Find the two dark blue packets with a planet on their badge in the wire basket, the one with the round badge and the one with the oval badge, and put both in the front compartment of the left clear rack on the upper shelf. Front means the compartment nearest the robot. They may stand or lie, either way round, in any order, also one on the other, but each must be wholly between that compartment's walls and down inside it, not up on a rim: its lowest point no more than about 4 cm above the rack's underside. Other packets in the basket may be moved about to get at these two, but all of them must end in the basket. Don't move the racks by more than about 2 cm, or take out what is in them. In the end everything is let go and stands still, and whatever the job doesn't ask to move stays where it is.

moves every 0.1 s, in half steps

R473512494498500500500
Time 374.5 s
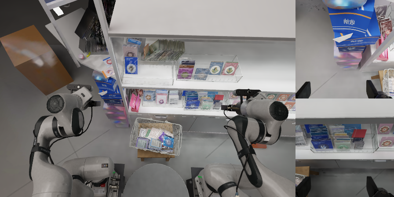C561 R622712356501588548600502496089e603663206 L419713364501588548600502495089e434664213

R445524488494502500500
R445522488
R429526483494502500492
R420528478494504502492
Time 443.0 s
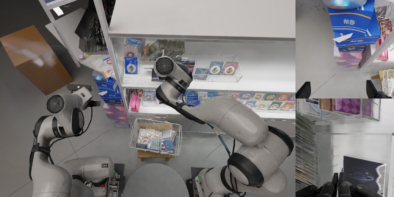C561 R524692413504578562497562422006e595637276 L419713364501588548600502495089e434664213

R496514506
R496512504
R496512504
R496512504
R496512502
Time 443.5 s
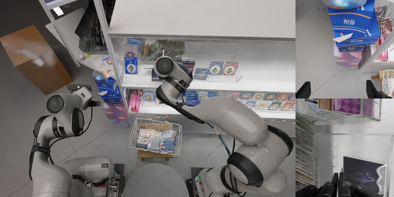C561 R524693413504578562497562422006e595637277 L419713364501588548600502495089e434664213

R494508500
R494504498
R496500498
R496500498
R496500498
R496500498
R496500498
R496500498
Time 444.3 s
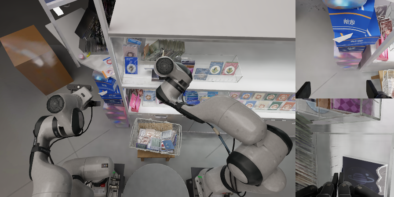C561 R524694414504578562497562422006e594637277 L419713364501588548600502495089e434664213

R496500498
hold
hold
hold
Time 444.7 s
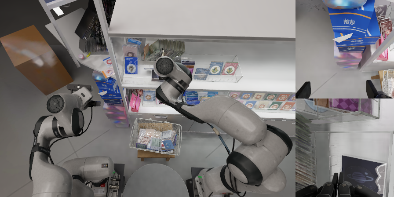C561 R524694413503579562497562421006e594637277 L419713364501588548600502495089e434664213

hold
hold
R500498500500498500514
R500498500500498500510
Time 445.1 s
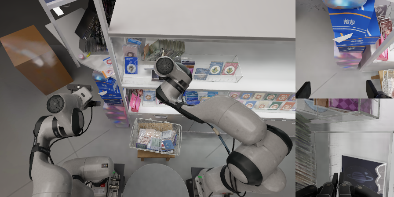C561 R523694413503579562497562421011e594637277 L419713364501588548600502495089e434664213

R500498500500500500510
hold
hold
hold
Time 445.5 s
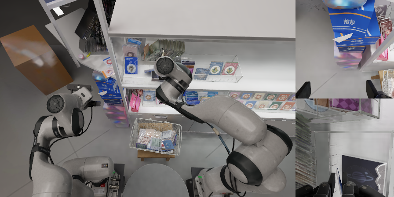C561 R523694413503579562497562421016e594637277 L419713364501588548600502495089e434664213

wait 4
R501496488496500500500
R500494478492500501500
R502490466492500499500
R503484456494500496500
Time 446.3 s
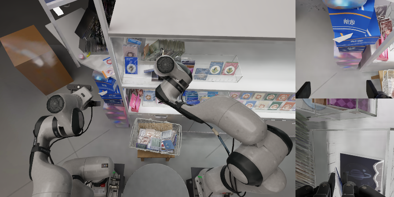C561 R523694412502580560496560420016e594637276 L419713364501588548600502495089e434664213

R504468446
R504456440
R501436428500500496500
R496424422
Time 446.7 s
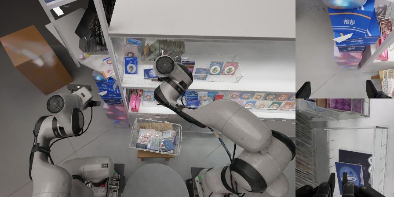C561 R521687406502580560496560420016e595636272 L419713364501588548600502495089e434664213

R486434413496500496514
R480450413490502497514
R478470421486502497510
R481484435484502499517
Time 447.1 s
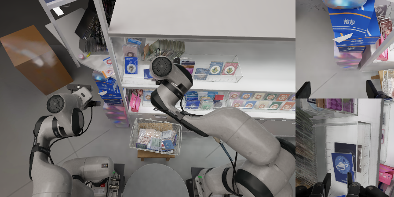C561 R517679394502582558497558418031e596636266 L419713364501588548600502495089e434664213

R484492449486502499515
R489496459488502499515
R491496465490500499506
R496498474492500499500
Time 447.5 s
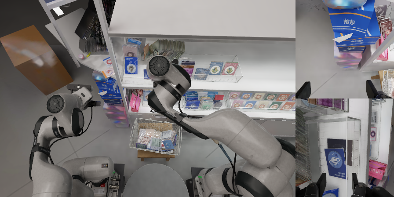C561 R515678389501584554496554416046e596636265 L419713364501588548600502495089e434664213

R498498476492500499500
R500498476494502496500
R498496474492502497500
R496496472492502497500
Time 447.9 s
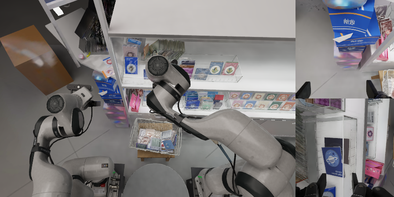C561 R514678387502585552497552415046e596636265 L419713364501588548600502495089e434664213

R494494474492502499500
R497496480494502498500
R501498486
R503500490
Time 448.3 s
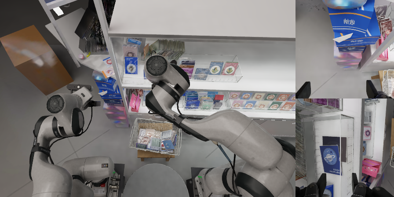C561 R513677385502586551497551414046e596636265 L419713364501588548600502495089e434664213

R503502492
R503502492
R503502492
R503502492
R503502492
R502500494
hold
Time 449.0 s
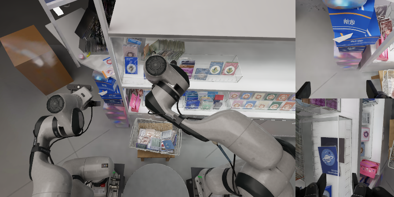C561 R513677384503586550497550414046e596636265 L419713364501588548600502495089e434664213

hold
hold
hold
hold
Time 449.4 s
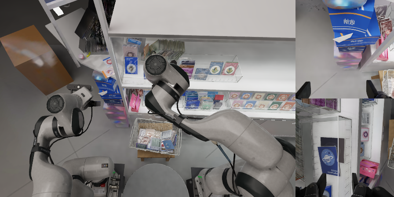C561 R513677384503587550497550413046e596636265 L419713364501588548600502495089e434664213

hold
hold
hold
hold
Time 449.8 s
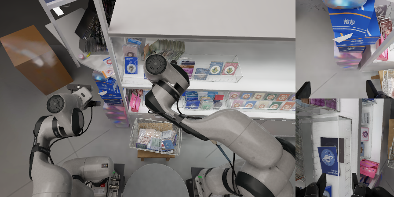C561 R513678384503587550496550413046e596636266 L419713364501588548600502495089e434664213

hold
hold
hold
hold
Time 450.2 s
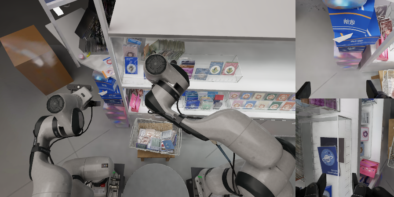C561 R513677384503587550496550413046e596636266 L419713364501588548600502495089e434664213

hold
hold
hold
hold
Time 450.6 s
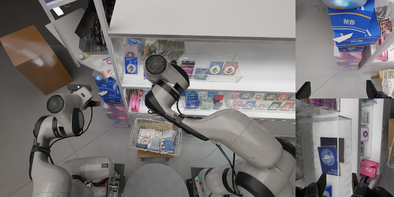C561 R513677384503587550496550413046e596636266 L419713364501588548600502495089e434664213

hold
hold
hold
hold
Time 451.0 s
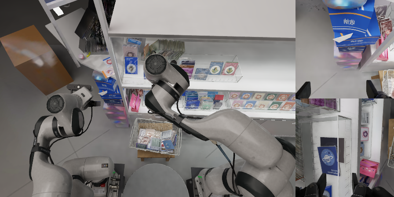C561 R513677384503587550496550413046e596636266 L419713364501588548600502495089e434664213

done
